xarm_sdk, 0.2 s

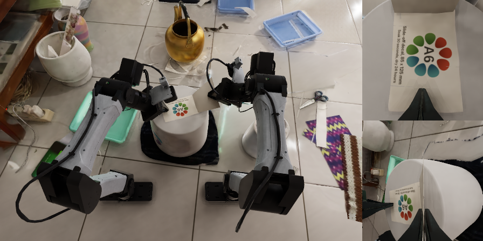R 274 -115 267, 39 66 -64, 9 -72 -69, 4. L 242 44 225, 20 -59 -78, -96 -29 -2, 0. Camera -129 -26 864, 46 2 -89, 0 -100 -2
right.set_servo_cartesian([274.1, -115.1, 267.2, -132.7, -19.7, -13.1])
right.set_gripper_position(32)
left.set_servo_cartesian([242.3, 43.7, 224.9, -178.2, -38.4, -74.1])
left.set_gripper_position(0)

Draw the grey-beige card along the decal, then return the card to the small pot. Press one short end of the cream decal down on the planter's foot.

right.set_servo_cartesian([279.2, -127.4, 270.4, -135.5, -21.6, -14.0])
right.set_gripper_position(0)
left.set_servo_cartesian([236.1, 49.5, 201.2, -181.1, -34.5, -72.3])
